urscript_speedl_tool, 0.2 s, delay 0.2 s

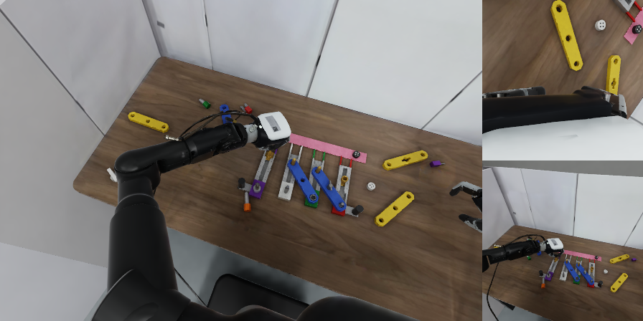R 537 671 208, -26 94 24, -26 -31 91, 47, tips -48 125 171, -44 187 168, -39 122 101, -55 121 97, -76 122 92. L 99 779 432, 1 100 1, 97 -2 26, 0, tips 25 150 167, 24 163 169, 27 120 107, 46 120 106, 67 124 106. Camera 807, 0 90 44, 100 0 0

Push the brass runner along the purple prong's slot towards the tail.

speedl(in_tool([0.000, 0.000, 0.000, 0.00, 0.00, 0.00]), a=5) # right
rq_move(135) # right
set_thumb([0.000, 0.000, 0.000]) # right
set_index([0.000, 0.000, 0.000]) # right
set_middle([0.000, 0.000, 0.000]) # right
set_ring([0.000, 0.000, 0.000]) # right
set_little([0.000, 0.000, 0.000]) # right
speedl(in_tool([0.001, 0.000, 0.005, -0.06, 0.02, -0.01]), a=5) # left
rq_move(255) # left
set_thumb([0.000, 0.000, 0.000]) # left
set_index([0.000, 0.000, 0.000]) # left
set_middle([0.000, 0.000, 0.000]) # left
set_ring([0.000, 0.000, 0.000]) # left
set_little([0.000, 0.000, 0.000]) # left
